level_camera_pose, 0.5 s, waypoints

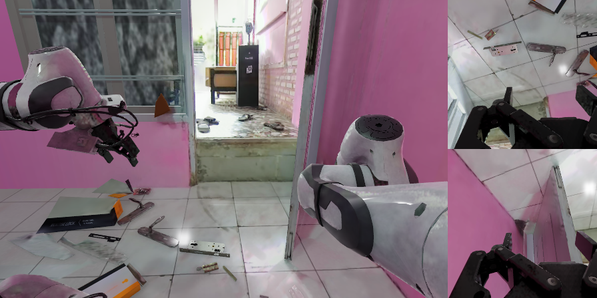R 336 346 580, 23 76 61, -94 2 33, 88. L -307 265 650, 14 90 42, -95 0 31, 88. Camera 798, 0 32 95, 100 0 0
R584587395523576561406502533088 L423566412514590542405500531088

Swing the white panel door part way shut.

R572578427527566570406501535088 L421547411514590541405500531088
